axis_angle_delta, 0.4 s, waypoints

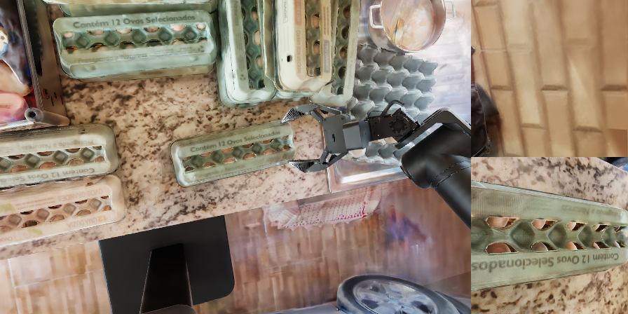R 275 -344 51, -5 71 -71, 100 6 0, 91. L 488 322 287, 92 -30 -25, -31 -95 -1, 95. Camera 307 -89 694, -7 -22 -97, -14 -96 23

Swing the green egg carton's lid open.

right position: -0.5 0.1 0.0; rotation: 0.02 0.32 -0.95 1.4; gripper: 7.9
